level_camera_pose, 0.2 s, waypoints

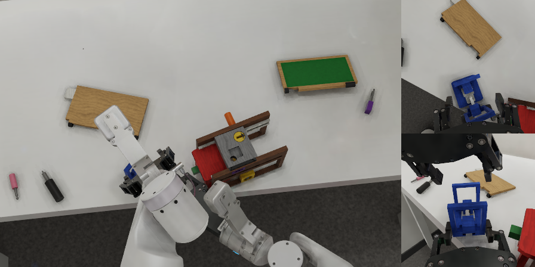R -59 1026 313, -80 17 57, 58 2 81, 51. L -97 951 332, -25 82 51, 78 -14 61, 68. Camera 1060, 0 92 39, 100 0 0
R485757328420517557558502581051 L476738333475582551578486561068

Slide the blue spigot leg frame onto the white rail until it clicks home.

R485757328420517557558502581010 L473737333476583551580487559028
